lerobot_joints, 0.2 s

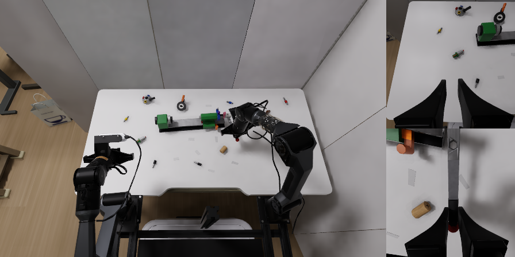R joints 24 109 -67 -4 51 10, 321 -174 78, 1 -1 -100, 27 -96 2, 13. L joints 6 31 -35 -2 57 3, 168 317 258, 64 3 -77, 5 -100 0, 16. Camera -126 32 1012, 46 0 -89, 0 -100 0
{"right_j1.pos": 23.5, "right_j2.pos": 109.2, "right_j3.pos": -67.0, "right_j4.pos": -4.0, "right_j5.pos": 50.9, "right_j6.pos": 10.4, "right_grip.pos": 13, "left_j1.pos": 5.8, "left_j2.pos": 31.1, "left_j3.pos": -34.5, "left_j4.pos": -2.5, "left_j5.pos": 57.3, "left_j6.pos": 3.0, "left_grip.pos": 16}

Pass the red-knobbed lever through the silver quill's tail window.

{"right_j1.pos": 23.1, "right_j2.pos": 110.7, "right_j3.pos": -69.7, "right_j4.pos": -3.7, "right_j5.pos": 52.9, "right_j6.pos": 9.7, "right_grip.pos": 0, "left_j1.pos": 5.8, "left_j2.pos": 31.1, "left_j3.pos": -34.5, "left_j4.pos": -2.5, "left_j5.pos": 57.3, "left_j6.pos": 3.0, "left_grip.pos": 17}
